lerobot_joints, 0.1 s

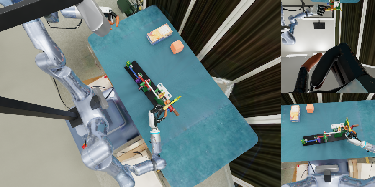R joints 4 -110 85 -56 -34 -87 -222, 382 -199 203, 92 12 -36, -12 99 0, 15, tips -34 96 110, -57 111 137, -43 77 79, -57 76 66, -73 78 56. L joints -33 -18 14 -108 -80 -76 -269, 332 305 402, 11 -99 -3, 99 11 1, 26, tips 13 94 119, 35 123 141, 30 83 80, 44 81 69, 59 84 56. Camera 197 -224 1051, 12 20 -97, 87 -50 0
{"right_j1.pos": 3.7, "right_j2.pos": -110.5, "right_j3.pos": 85.5, "right_j4.pos": -55.8, "right_j5.pos": -33.9, "right_j6.pos": -86.7, "right_j7.pos": -221.8, "right_grip.pos": 15, "right_thumb_x.pos": -34.1, "right_thumb_y.pos": 96.1, "right_thumb_z.pos": 110.0, "right_index_x.pos": -57.5, "right_index_y.pos": 110.7, "right_index_z.pos": 137.5, "right_middle_x.pos": -42.6, "right_middle_y.pos": 77.1, "right_middle_z.pos": 78.7, "right_ring_x.pos": -56.9, "right_ring_y.pos": 76.2, "right_ring_z.pos": 66.1, "right_little_x.pos": -72.6, "right_little_y.pos": 78.1, "right_little_z.pos": 56.4, "left_j1.pos": -33.4, "left_j2.pos": -17.9, "left_j3.pos": 14.0, "left_j4.pos": -107.9, "left_j5.pos": -80.1, "left_j6.pos": -75.6, "left_j7.pos": -268.7, "left_grip.pos": 26, "left_thumb_x.pos": 13.2, "left_thumb_y.pos": 94.2, "left_thumb_z.pos": 118.9, "left_index_x.pos": 34.8, "left_index_y.pos": 122.8, "left_index_z.pos": 141.2, "left_middle_x.pos": 30.0, "left_middle_y.pos": 83.4, "left_middle_z.pos": 79.7, "left_ring_x.pos": 44.4, "left_ring_y.pos": 81.4, "left_ring_z.pos": 69.3, "left_little_x.pos": 58.5, "left_little_y.pos": 84.3, "left_little_z.pos": 56.3}

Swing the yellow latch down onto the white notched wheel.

{"right_j1.pos": 3.7, "right_j2.pos": -110.7, "right_j3.pos": 85.6, "right_j4.pos": -55.5, "right_j5.pos": -33.9, "right_j6.pos": -86.9, "right_j7.pos": -221.6, "right_grip.pos": 0, "right_thumb_x.pos": -34.2, "right_thumb_y.pos": 95.9, "right_thumb_z.pos": 110.3, "right_index_x.pos": -57.4, "right_index_y.pos": 110.6, "right_index_z.pos": 137.4, "right_middle_x.pos": -42.6, "right_middle_y.pos": 77.1, "right_middle_z.pos": 78.7, "right_ring_x.pos": -56.9, "right_ring_y.pos": 76.2, "right_ring_z.pos": 66.1, "right_little_x.pos": -72.5, "right_little_y.pos": 78.1, "right_little_z.pos": 56.4, "left_j1.pos": -33.4, "left_j2.pos": -17.9, "left_j3.pos": 14.0, "left_j4.pos": -107.9, "left_j5.pos": -80.1, "left_j6.pos": -75.6, "left_j7.pos": -268.7, "left_grip.pos": 27, "left_thumb_x.pos": 13.1, "left_thumb_y.pos": 94.2, "left_thumb_z.pos": 118.9, "left_index_x.pos": 34.8, "left_index_y.pos": 122.4, "left_index_z.pos": 141.1, "left_middle_x.pos": 30.0, "left_middle_y.pos": 83.5, "left_middle_z.pos": 79.7, "left_ring_x.pos": 44.4, "left_ring_y.pos": 81.4, "left_ring_z.pos": 69.2, "left_little_x.pos": 58.5, "left_little_y.pos": 84.3, "left_little_z.pos": 56.3}
